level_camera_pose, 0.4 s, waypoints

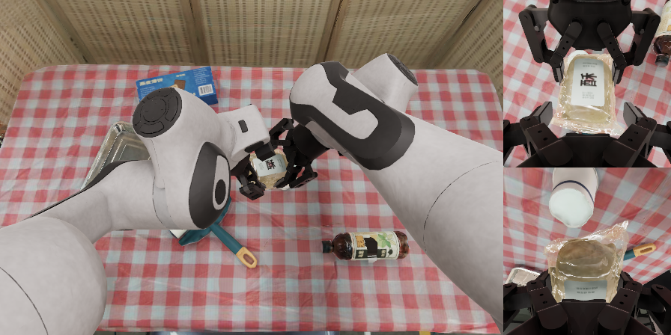R 49 709 267, -57 80 -19, 33 0 -94, 69. L 6 668 250, 36 93 13, 35 -1 -94, 85. Camera 860, 0 94 35, 100 -1 0
R512677317443580481533500406069 L501667313536593513535499406085

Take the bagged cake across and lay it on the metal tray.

L503673314537592513533500405085
